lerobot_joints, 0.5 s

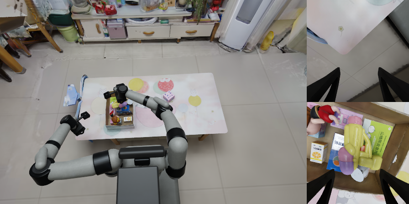R joints -58 -11 -60 -67 -23 44 -78, 486 178 166, 0 15 -99, 95 30 4, 71. L joints -88 96 -97 -112 27 44 -50, 250 431 197, 0 1 -100, -71 -70 -1, 60. Camera -135 -43 1296, 46 -2 -89, -5 -100 -1
{"right_j1.pos": -58.2, "right_j2.pos": -11.2, "right_j3.pos": -60.1, "right_j4.pos": -66.7, "right_j5.pos": -23.3, "right_j6.pos": 44.1, "right_j7.pos": -78.5, "right_grip.pos": 79, "left_j1.pos": -87.9, "left_j2.pos": 95.8, "left_j3.pos": -96.7, "left_j4.pos": -112.4, "left_j5.pos": 26.8, "left_j6.pos": 44.0, "left_j7.pos": -50.5, "left_grip.pos": 67}

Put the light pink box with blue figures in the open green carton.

{"right_j1.pos": -60.4, "right_j2.pos": 12.9, "right_j3.pos": -63.6, "right_j4.pos": -78.5, "right_j5.pos": -22.5, "right_j6.pos": 28.3, "right_j7.pos": -78.9, "right_grip.pos": 98, "left_j1.pos": -87.9, "left_j2.pos": 95.8, "left_j3.pos": -96.7, "left_j4.pos": -112.4, "left_j5.pos": 26.8, "left_j6.pos": 44.0, "left_j7.pos": -50.5, "left_grip.pos": 68}
